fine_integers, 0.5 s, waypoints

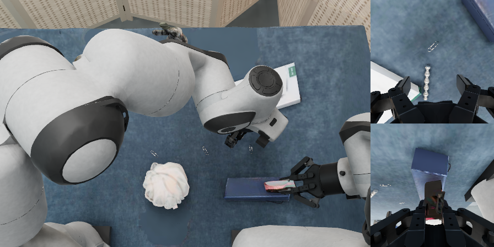R 175 -300 84, -4 71 -70, -100 -5 1, 16. L 328 -188 64, 0 0 -100, -79 61 0, 72. Camera 11 -40 1017, 33 1 -94, 3 -100 0
17462,-30040,8378,-18049,17274,7609,1563,32756,-18805,6445,-13889,28135,-17,7223

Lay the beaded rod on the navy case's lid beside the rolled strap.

17853,-30037,8778,-17986,17234,7486,45,34744,-18228,6370,-12421,28905,48,7217
